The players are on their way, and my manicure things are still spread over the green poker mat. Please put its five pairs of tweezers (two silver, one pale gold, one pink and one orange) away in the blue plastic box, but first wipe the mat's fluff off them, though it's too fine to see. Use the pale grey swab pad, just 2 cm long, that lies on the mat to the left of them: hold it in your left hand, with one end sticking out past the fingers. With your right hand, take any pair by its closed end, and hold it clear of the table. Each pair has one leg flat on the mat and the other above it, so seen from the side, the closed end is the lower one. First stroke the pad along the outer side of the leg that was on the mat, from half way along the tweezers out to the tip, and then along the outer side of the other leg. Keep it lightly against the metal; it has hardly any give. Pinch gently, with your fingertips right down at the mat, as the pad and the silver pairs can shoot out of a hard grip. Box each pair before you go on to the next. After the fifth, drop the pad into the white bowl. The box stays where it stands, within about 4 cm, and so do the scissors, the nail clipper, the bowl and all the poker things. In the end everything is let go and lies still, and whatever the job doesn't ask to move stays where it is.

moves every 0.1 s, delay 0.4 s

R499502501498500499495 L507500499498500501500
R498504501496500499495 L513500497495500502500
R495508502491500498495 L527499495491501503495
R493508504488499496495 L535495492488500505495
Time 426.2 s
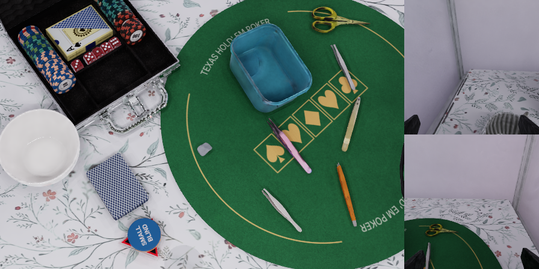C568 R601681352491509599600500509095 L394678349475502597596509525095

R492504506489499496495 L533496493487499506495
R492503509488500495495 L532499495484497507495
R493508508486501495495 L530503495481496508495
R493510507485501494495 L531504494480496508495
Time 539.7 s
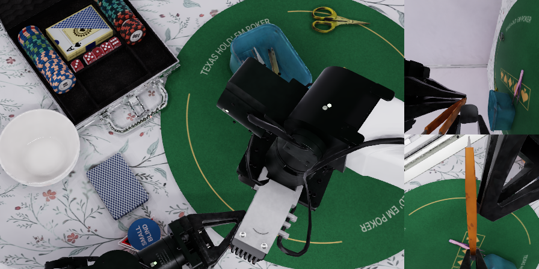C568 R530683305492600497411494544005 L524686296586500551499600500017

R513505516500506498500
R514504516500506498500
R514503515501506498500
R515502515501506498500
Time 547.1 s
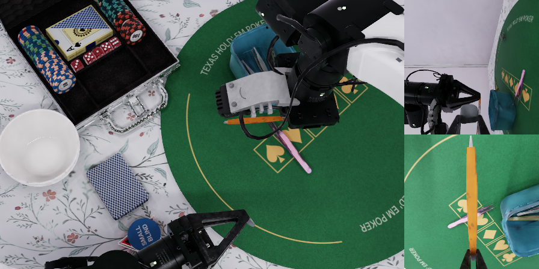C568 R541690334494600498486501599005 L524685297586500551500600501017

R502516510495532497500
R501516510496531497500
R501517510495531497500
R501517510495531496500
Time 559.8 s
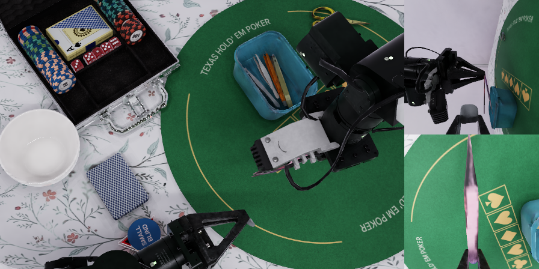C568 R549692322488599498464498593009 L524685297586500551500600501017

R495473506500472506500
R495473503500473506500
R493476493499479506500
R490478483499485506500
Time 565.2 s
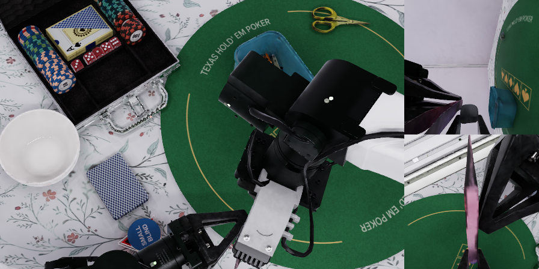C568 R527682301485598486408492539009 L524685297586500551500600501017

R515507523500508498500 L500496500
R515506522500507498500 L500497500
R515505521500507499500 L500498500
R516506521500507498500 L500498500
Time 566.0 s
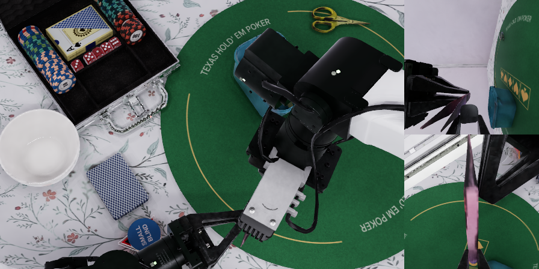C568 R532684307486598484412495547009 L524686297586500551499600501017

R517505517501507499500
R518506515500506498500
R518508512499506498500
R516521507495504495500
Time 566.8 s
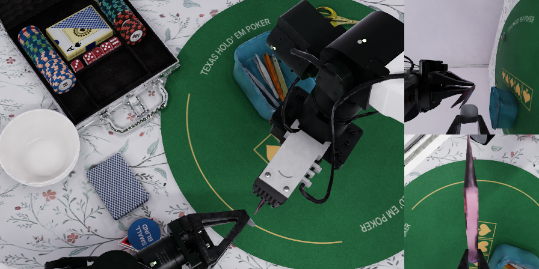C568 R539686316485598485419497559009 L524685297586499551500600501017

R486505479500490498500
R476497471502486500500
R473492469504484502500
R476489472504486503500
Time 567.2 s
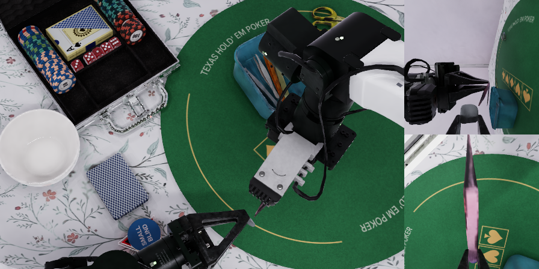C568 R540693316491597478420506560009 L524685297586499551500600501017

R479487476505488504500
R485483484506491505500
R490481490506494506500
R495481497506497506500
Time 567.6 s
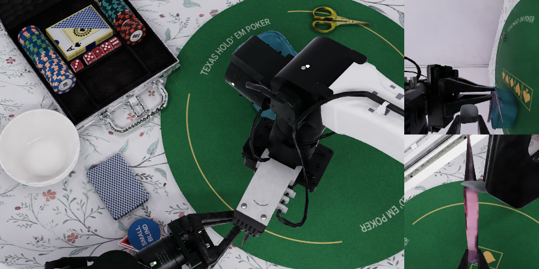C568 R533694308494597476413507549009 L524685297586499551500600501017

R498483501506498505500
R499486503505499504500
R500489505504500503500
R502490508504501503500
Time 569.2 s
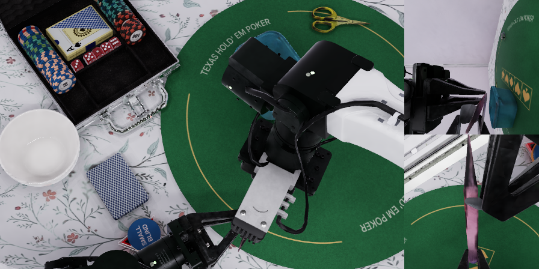C568 R532690307491597479412502547009 L524685297586499551500600501017

R509491512504504502500
R508492511504503502500
R509492511504503502500
R511492512504504502500
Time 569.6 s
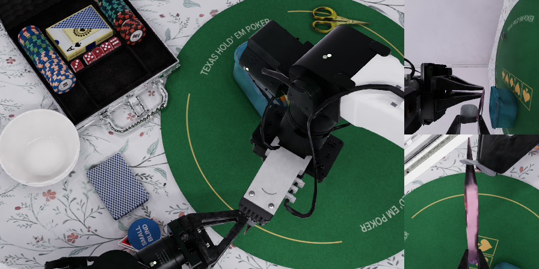C568 R535690312490598480415502553009 L524685297586499551500600501017

R512492513504505501500
R510492510504503501500
R507492507504502501500
R505492506504501501500
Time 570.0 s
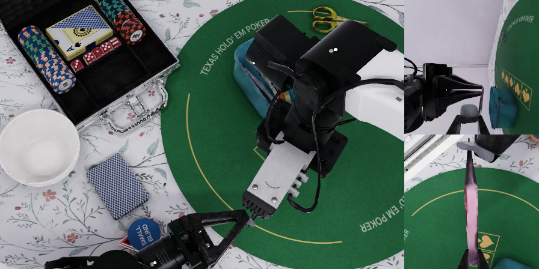C568 R536690313489598481417502555009 L524685297586500551500600501017

R505492505504501501500
R505492505504501501500
R505492505504501501500
R505493505504501501500
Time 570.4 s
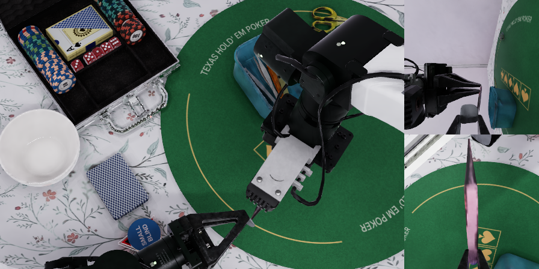C568 R538690315489598481418502557009 L524685297586500551499600501017

R504495504503501501500
R502499502
R501502500
R500504499
R500504498
R501504498
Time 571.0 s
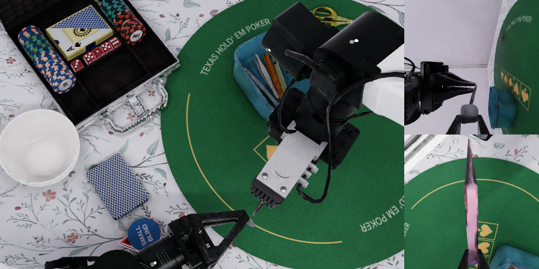C568 R539687317487598485419498558009 L524685297586500551499600501017

R501504498
R501504498
R501503498
R500502499
R500502499
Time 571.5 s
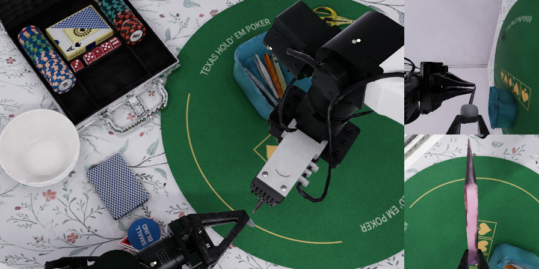C568 R539687317487598486419498558009 L524685297586500551499600501017

hold
hold
R500501500499502500500 L495499502498500501500
R500501501499505499500 L490498504495500502500
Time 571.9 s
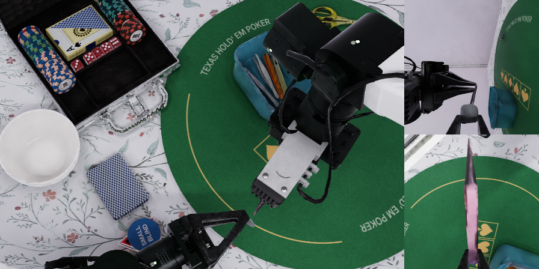C568 R539687317487598485419498558009 L524685297586500551499600501017

R501501503499511498500 L478497509489499506500
R503501505498518496500 L467493514484499508500
R503501508498523495500 L459490520480497510500
R504501510498527494500 L457495521477497511500
R503501510499522495500 L469509512480498512500
R502501512499523495500 L467520509478498515500
R500500515500524496500 L464526509477498518500
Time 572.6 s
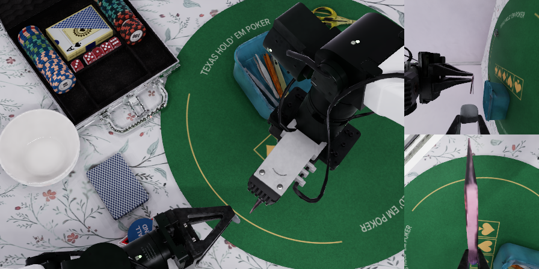C568 R539687317487598485422499563009 L519685298586507551496600494017

R499499514500520497500 L467524508480498516500
R499499516500521497500 L462516510480496515500
R499498518500523496500 L461517508478496515500
R499498516501520497500 L468518506481497514500
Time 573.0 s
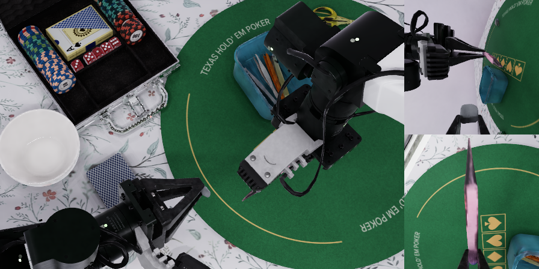C568 R541689318489598486438505578009 L507677304583519553493597476017

R499498516501522496500 L465513509480495513500
R500499516500524496500 L465510508479495513500
R499498514500520497500 L472506506482496511500
R500499516500522496500 L468505506482494511500
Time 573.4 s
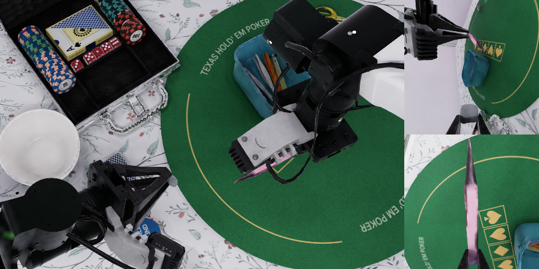C568 R541689321490599487451507587009 L498679308578534552485591462017

R501499516500524496500 L465509503480493512500
R500498514501519497500 L471510502483494510500
R501499515501521497500 L465509504483492511500
R501499516501523496500 L463509503482492511500
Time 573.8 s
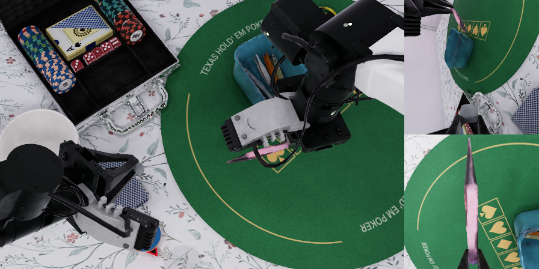C568 R541690324491599489469508595009 L487682313569551551479582447017

R500498515501520497500 L470505502485493509500
R500499516501522497500 L466504504484491510500
R501499516501524496500 L463506502483491511500
R500498514501520497500 L470504501485493509500
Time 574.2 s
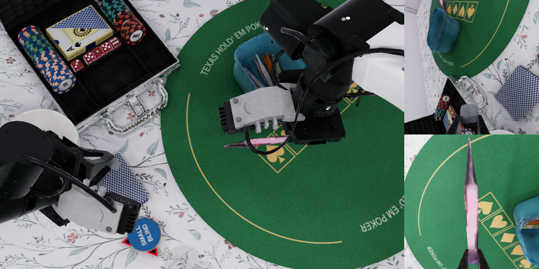C568 R541690327492599490488509599009 L477685315559565547476570433017

R500498516501522497500 L464507503484490510500
R501499516501524497500 L462511500482490512500
R501498515501520497500 L469510499485492510500
R501499516501521497500 L464512501484489512500
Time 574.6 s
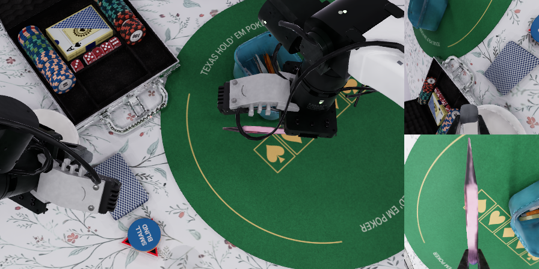C568 R541691330493599491507509599009 L467686318548576544478559423017

R501499516501523497500 L462513499483489514500
R501498514502519497500 L468510500486490512500
R501499515502522497500 L470513502487490511500
R501499516502524497500 L472518501489491511500
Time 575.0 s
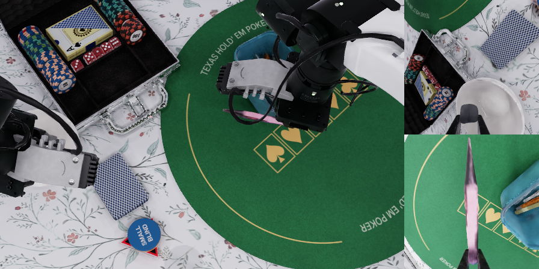C568 R541691333494600493525509596009 L458688321538583540482549415017

R501499520502528497500 L479525504490493509500
R502500521502530496500 L487530507493494507500
R503500521503531496500 L496531507495497505500
R503500520503531496500 L500533508497498503500
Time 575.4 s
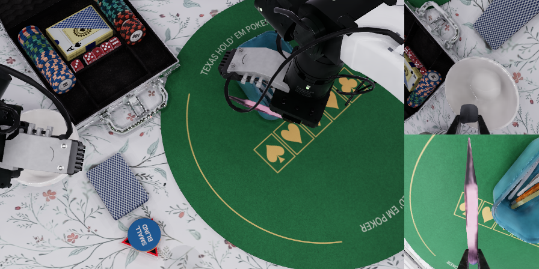C568 R542692335495600493539508592009 L451690323528589535486540409017

R503499519503531496500 L499530505498498503500
R502499521503531497500 L497526502497498503500
R503499521503531497500 L496516499498498502500
R503500520503532497500 L496510498498498502500
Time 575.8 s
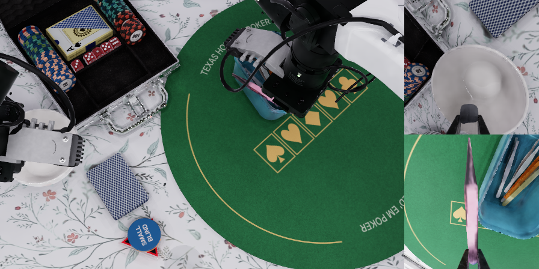C568 R541693340496600496563506578009 L448698325522593530488533406017

R504501520503531496500 L494509495497499503500
R503501519504531496500 L493509494496499503500
R503509517503526496500 L492509493496499504500
R504515514502521495500 L492509493496499504500
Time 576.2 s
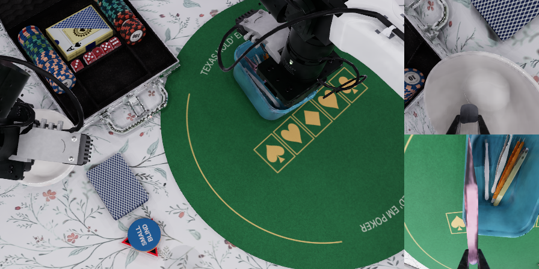C568 R541693344497600498581503558009 L449704328522593531489534407017

R504525512500515494500 L492509493496499504500
R503533512499510494500 L493508493496499503500
R501534512500506494500 L494506494496499502500
R501532511501504495500 L496503496
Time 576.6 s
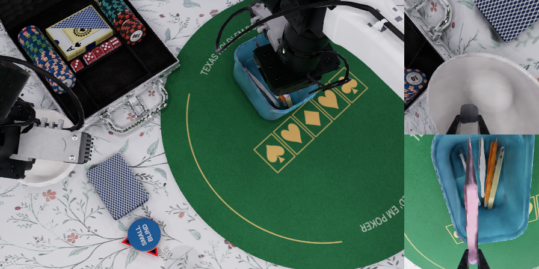C568 R541694347499600499592501539009 L449704328522592532489535407017

R501522511502503497500 L498501498
R501516508503502498500
R502510506503502498500
R502508505502502497500
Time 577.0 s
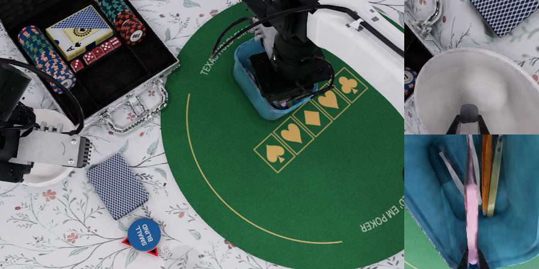C568 R542705347505600494596497529009 L448706327519594529489532406017

R502504506502502498500
R501503506502502498500
R501503506502502498514
R501502506502502498507
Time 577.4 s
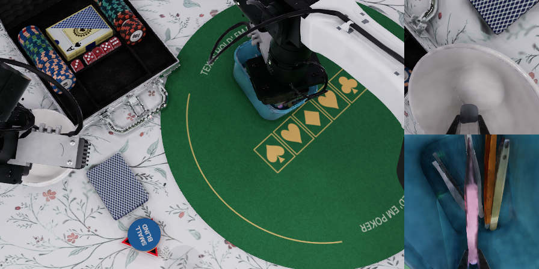C568 R542709348506600495596496528009 L447706326519594528489530405017

R501502506502501498500
R500500506
R499498505 L501499501
R499497503
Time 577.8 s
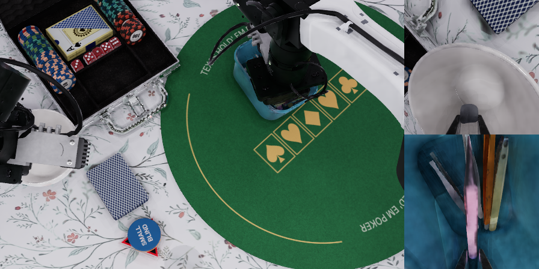C568 R542709348506600495596495528015 L447706326518594528489530405017

R499498501
hold
L502499500
R499494501501500501500 L502499500
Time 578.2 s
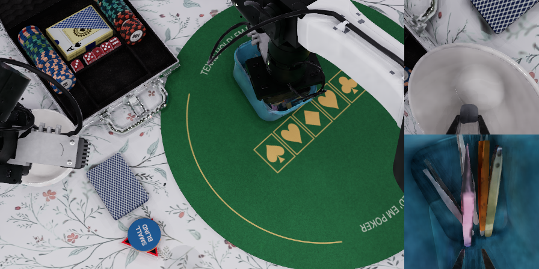C568 R543710349508600496596493527016 L447706326518594528489530405017

R499489501
R498475503503500503500
R497462504503500505500
R500452500506500507507
R502445495509500509507
R506443488512500512519 L501499501501500500514
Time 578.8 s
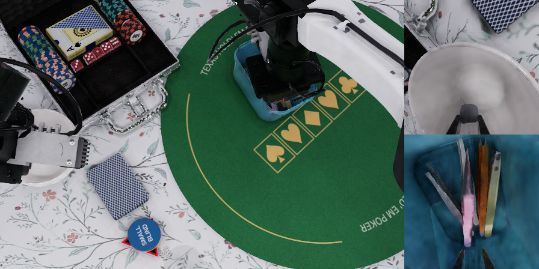C568 R542709350507600497596494527016 L447706326518594528489530405017

R507443485516499515515 L501499501501500500513
R504455489515499514514 L501499501501500500509
R500467495513499513506
R496483501509498509500
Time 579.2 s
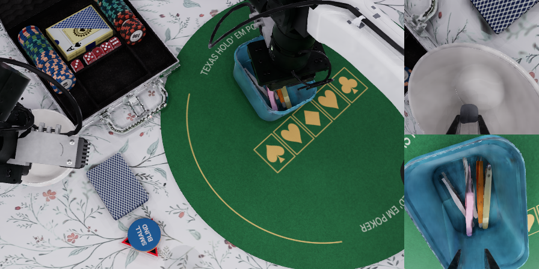C568 R542700351503600503596496526025 L447706326519594528489530405019

R496496500504498506500
R497499499501498504500 L499496500
R498496498501498504500 L498494499
R498496498501498503500 L496485496
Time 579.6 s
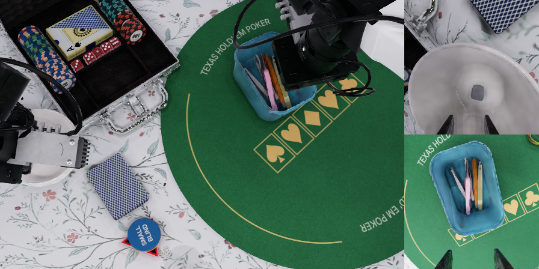C568 R544686348494599516597502525041 L447706326519594528489530405029

R499496498501498503500 L494476493
R499496497501498503500 L492465490500500500506
R500495498 L492459490501500500506
R500494499 L493463492
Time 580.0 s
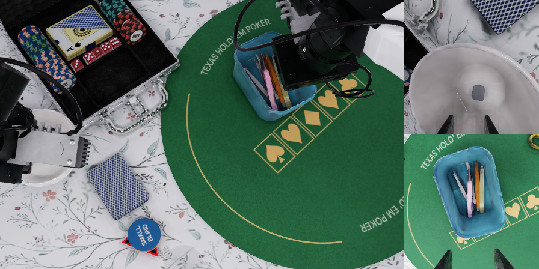C568 R544686348491598518597504526042 L447706326519594528490531405029

R499496500 L493470490500501501506
L492477489498501502505
L493479490
R500502500 L494479493
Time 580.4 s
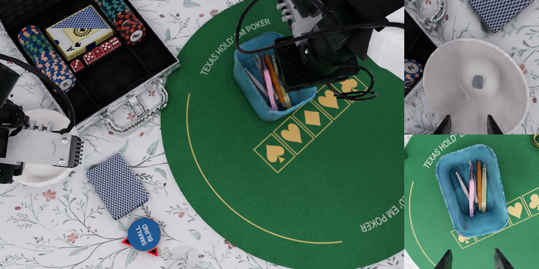C568 R544686348489598518596506526042 L446700325519594529490531406035

R500502499 L495480494
L495482494
R500502500 L496483495
R500502500 L496482495
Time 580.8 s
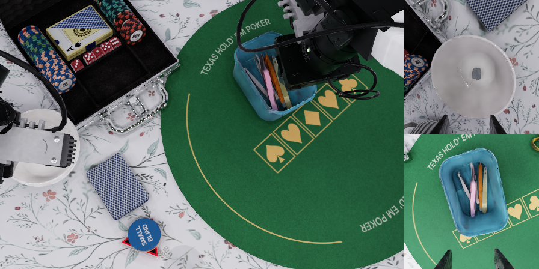C568 R543685348488597519596507527042 L445693322519594528490531405040

L496482496
L497484497
L498487498
L498490498
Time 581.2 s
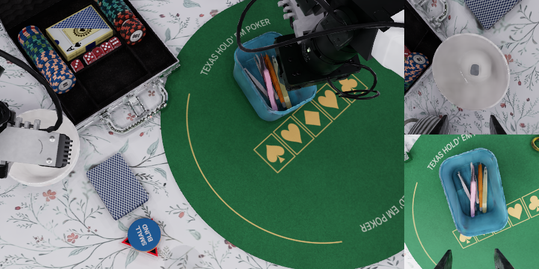C568 R543685348488597519596507527042 L444690321518594528489530405040

L498491499
L498490499
L498490499
L499491499
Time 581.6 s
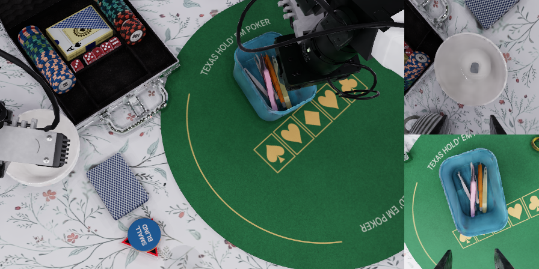C568 R543685348488597519596507527042 L444688321518594528489530405040

L499494500
L499498500
hold
hold
